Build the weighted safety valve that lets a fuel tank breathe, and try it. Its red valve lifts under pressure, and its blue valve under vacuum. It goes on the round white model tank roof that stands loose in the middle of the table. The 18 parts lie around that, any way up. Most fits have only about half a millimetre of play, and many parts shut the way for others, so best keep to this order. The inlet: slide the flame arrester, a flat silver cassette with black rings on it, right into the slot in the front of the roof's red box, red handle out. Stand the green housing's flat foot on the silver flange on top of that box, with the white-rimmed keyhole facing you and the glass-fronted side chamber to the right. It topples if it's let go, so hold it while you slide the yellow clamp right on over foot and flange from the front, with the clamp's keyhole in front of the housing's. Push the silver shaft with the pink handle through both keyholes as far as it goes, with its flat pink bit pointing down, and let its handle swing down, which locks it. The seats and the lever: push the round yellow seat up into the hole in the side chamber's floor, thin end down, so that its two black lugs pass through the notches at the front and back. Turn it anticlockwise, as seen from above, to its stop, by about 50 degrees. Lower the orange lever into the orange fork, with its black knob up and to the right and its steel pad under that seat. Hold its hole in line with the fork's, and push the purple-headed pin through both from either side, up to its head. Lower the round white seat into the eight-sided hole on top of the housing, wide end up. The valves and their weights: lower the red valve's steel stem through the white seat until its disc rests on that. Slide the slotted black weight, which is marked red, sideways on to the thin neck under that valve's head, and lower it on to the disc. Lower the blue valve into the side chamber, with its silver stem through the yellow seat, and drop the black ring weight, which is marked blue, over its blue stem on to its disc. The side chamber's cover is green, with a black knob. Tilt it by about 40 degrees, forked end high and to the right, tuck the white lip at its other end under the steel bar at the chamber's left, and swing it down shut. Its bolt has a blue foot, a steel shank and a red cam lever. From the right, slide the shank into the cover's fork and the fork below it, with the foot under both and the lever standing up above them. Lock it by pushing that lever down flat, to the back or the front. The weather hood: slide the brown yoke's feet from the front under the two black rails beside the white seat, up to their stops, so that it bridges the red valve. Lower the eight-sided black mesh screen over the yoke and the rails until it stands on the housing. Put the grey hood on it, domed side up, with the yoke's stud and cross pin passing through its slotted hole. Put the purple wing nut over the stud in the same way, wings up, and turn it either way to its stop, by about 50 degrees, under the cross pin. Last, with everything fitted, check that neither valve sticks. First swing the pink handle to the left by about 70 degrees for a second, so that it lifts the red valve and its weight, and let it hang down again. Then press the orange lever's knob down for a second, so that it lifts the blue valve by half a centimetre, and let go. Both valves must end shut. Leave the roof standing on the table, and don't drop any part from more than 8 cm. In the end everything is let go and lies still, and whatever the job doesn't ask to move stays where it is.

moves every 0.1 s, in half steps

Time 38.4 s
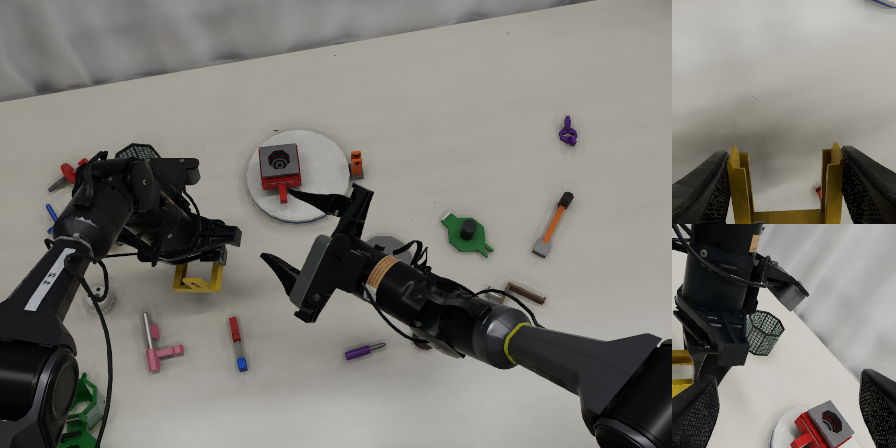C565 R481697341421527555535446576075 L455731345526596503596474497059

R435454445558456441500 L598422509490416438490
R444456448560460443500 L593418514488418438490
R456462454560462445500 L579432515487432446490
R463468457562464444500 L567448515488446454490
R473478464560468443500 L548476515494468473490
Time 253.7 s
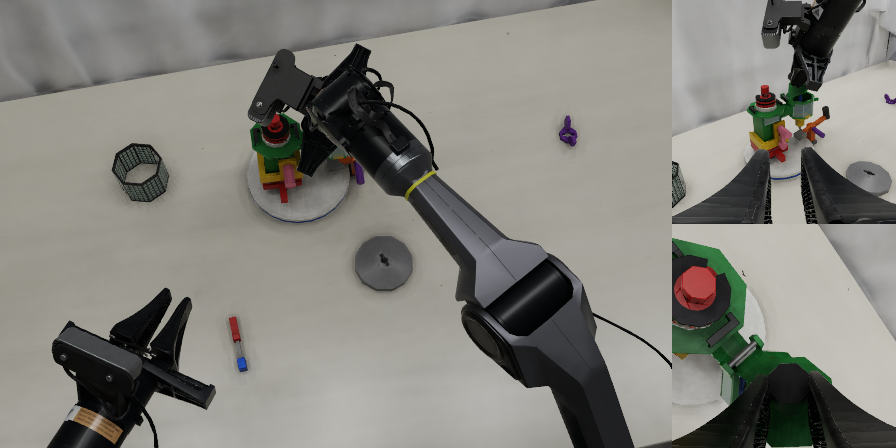C565 R495704385490584553543456579020 L457685315540518590591500459017

R494506497
R498504500
hold
hold
hold
hold
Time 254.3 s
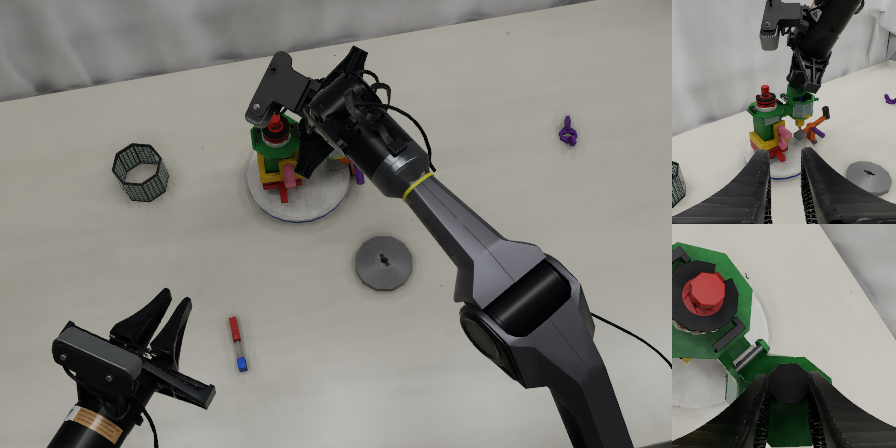C565 R494704385489584553543456579020 L457685315540518590591500459017

hold
hold
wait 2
R506498501497500508490
R510498501496500518490
R514494502495500524490
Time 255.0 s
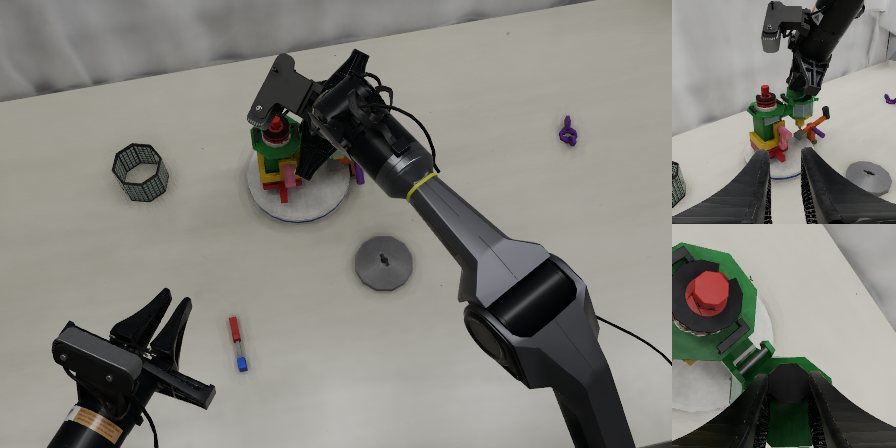C565 R494706385485584552544458579020 L458685315540518590591500459017

R518492504494500529490
R518494504494498531490
R516496504495498536490
R516496502495500538490
R516498504495500540490
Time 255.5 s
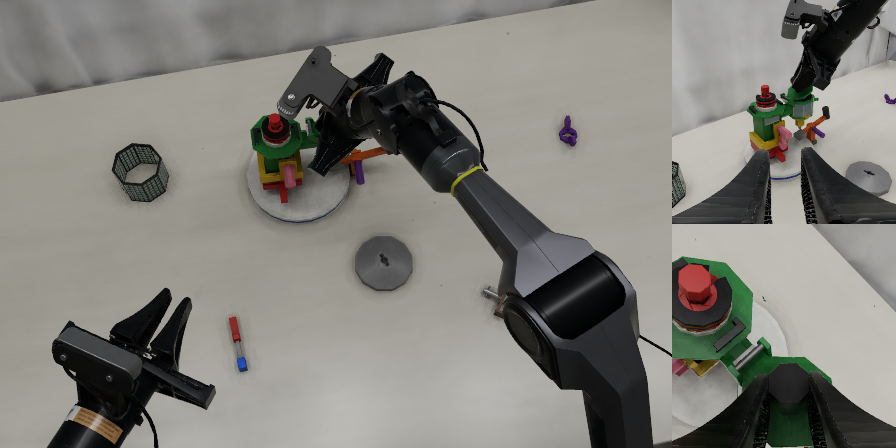C565 R496706385466580549552473581020 L458685315540518590591500459017

R516498504495500540490
R514500504495500538490
R512500504495500534490
R512502504496500532490
R510504503496498530490
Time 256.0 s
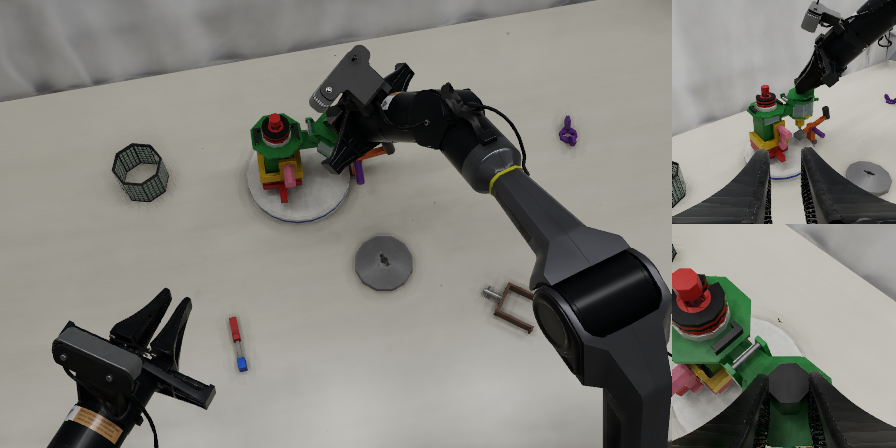C565 R498708386447571546557490581020 L458685315540518590591500459017

R508506501496498530490
R508508501496498530490
R506508501497500522490
R504504501498500512490
R504502501
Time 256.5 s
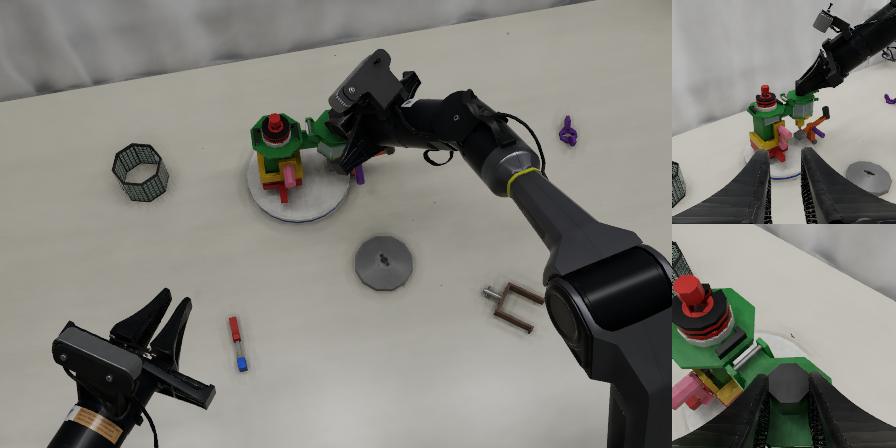C565 R499708386437563545558500582020 L458685315540518590591500459017

R506502501
R506502501
R504502501
R504502501
R504502501
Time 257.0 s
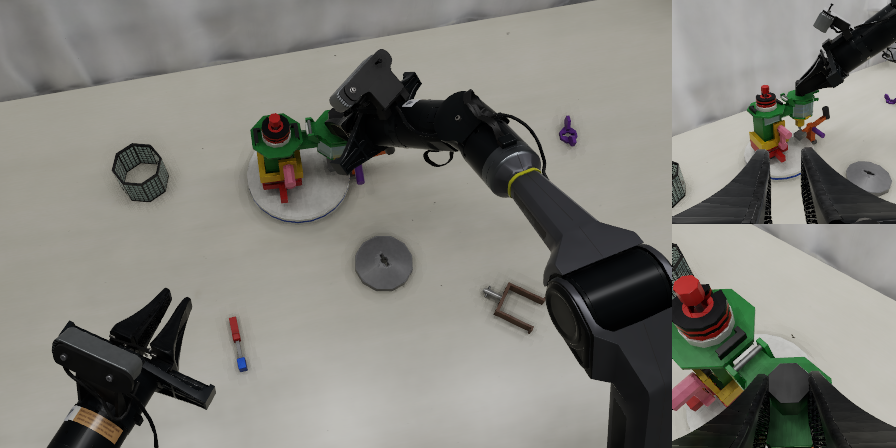C565 R499709386436563545558501582020 L458685315540518590591500459017

R504502501
R504502501
R504500501
hold
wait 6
R502500500500500500515 L500500500500500500511
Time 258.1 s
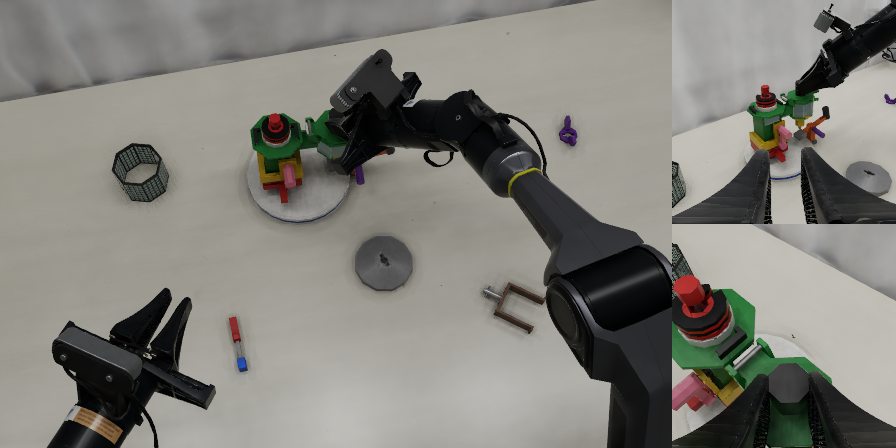C565 R499709386436563544558501582021 L458685315540518590591500459020

R502500502500500500515 L500500500500500500511
R502500500500500500511 L500500500500500500505
R490498497
R488498496
R490498497
R490498497
R490498497
R497484490 L501516520484496498500
R506472483502498500500 L503532539468492498500
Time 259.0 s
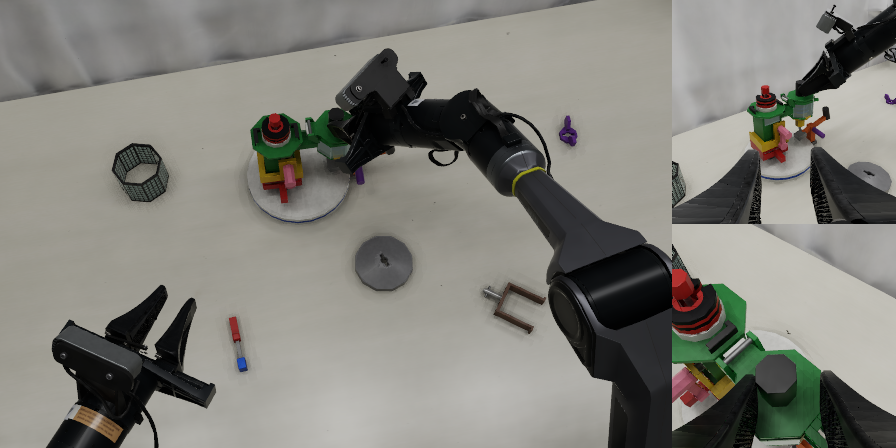C565 R500709386437563545558501581033 L458685317540520590592499460027

R524456471 L508560560444486498500
R537440463 L515586569423482500500
R551414452503502504500 L514602562411476500500
R562392446505504507500 L513610550407474500500
R565382434507506509500 L512608530407470502500
